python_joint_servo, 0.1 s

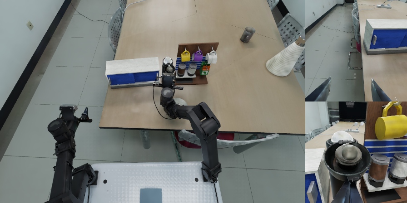R joints 31 119 63 58 43 -2, 520 -132 165, 98 -20 0, -20 -98 0, 0. L joints 22 49 24 9 27 7, 313 348 179, 96 -8 -27, -8 -100 1, 57. Camera -88 -31 921, 50 0 -87, -3 -100 -2
right.servo_j([0.537, 2.071, 1.105, 1.007, 0.745, -0.036])
right.gripper.move(0.000)
left.servo_j([0.392, 0.848, 0.413, 0.159, 0.466, 0.129])
left.gripper.move(0.057)

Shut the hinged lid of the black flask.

right.servo_j([0.511, 2.092, 1.170, 0.957, 0.702, -0.032])
left.gripper.move(0.058)
